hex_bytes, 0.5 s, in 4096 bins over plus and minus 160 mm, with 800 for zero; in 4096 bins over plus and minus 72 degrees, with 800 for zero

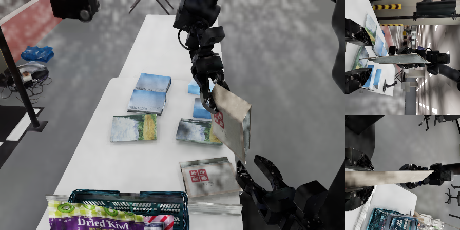R 138 490 637, 27 60 -75, -94 0 -34, 25. L 197 544 472, -34 0 94, 94 -1 34, 45. Camera 764, 0 63 78, 100 0 0

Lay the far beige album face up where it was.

7F38097F77FF7FB7FEE14B458738247FF5CE80168C
